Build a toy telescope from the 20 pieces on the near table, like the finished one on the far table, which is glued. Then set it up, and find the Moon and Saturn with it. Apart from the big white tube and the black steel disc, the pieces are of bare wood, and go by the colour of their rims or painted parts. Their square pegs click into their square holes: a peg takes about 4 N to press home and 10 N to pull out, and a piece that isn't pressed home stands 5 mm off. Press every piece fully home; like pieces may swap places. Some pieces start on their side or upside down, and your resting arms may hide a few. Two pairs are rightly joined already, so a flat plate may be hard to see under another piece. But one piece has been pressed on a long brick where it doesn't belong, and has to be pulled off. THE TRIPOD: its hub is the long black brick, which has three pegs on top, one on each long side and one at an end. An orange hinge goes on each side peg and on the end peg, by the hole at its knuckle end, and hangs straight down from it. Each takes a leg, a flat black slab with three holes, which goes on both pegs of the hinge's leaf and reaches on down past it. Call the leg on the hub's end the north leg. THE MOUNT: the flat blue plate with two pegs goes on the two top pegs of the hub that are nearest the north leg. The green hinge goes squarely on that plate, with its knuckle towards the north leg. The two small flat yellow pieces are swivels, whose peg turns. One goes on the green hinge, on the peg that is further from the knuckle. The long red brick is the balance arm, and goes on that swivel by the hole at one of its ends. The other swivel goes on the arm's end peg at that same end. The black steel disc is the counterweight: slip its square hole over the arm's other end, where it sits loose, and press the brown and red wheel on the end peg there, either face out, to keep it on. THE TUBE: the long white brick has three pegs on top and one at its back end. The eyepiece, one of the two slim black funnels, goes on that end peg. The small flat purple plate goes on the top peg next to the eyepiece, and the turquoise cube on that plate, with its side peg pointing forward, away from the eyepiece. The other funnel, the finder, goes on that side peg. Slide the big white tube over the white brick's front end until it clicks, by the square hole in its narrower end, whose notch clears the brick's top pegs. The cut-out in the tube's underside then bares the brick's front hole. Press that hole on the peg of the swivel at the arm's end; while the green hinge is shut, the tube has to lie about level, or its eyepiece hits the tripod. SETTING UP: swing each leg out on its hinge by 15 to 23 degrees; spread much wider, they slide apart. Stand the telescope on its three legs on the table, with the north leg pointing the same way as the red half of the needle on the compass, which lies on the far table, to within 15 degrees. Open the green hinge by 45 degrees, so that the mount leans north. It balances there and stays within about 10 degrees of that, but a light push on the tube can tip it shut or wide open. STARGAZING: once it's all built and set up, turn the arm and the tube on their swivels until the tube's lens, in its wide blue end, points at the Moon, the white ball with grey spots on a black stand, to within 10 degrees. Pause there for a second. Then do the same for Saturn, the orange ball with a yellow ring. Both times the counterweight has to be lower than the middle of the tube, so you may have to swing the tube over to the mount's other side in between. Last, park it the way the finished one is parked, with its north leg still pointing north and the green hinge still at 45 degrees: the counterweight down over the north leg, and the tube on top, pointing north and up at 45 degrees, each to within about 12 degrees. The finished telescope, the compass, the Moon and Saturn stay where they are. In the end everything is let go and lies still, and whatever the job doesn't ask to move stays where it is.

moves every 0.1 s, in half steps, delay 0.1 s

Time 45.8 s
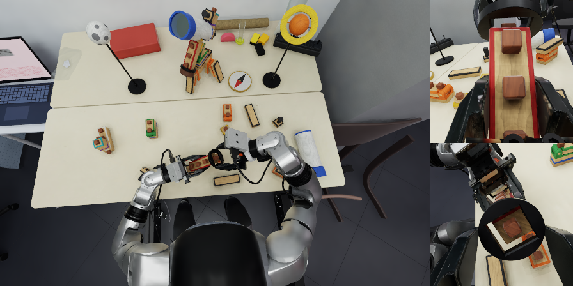C574 R497637279415552490502523597057e558628256 L491646279594501534533517407031e434646220

hold
hold
R498506500502502504490
R496512500502502506490
R492508498
R490502499
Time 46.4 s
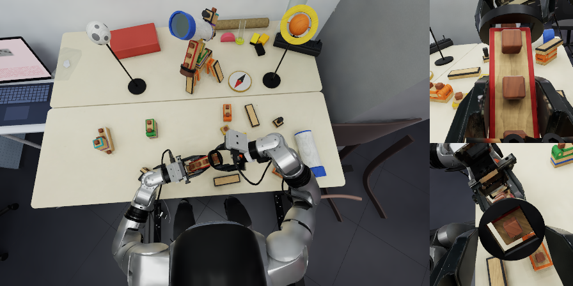C574 R497638279414550490502523597057e558630254 L491646279594501534533517407031e434646220

R496506500506498500490
R502512500506496500490
R498508502500500498490
R494504506492508496490
R494506500494504496490
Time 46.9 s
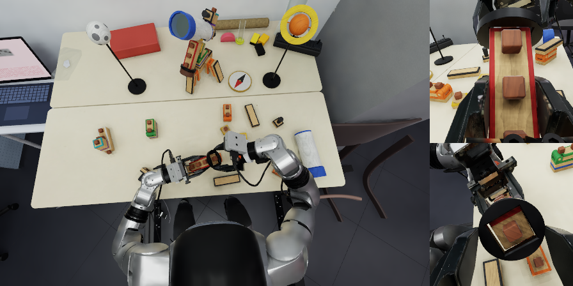C574 R496639279413548491501521598057e558631254 L491646279594501534533516407031e434646220

R498506492502496498490
R500504496504496500490
R498506498
R498506502
R498506500
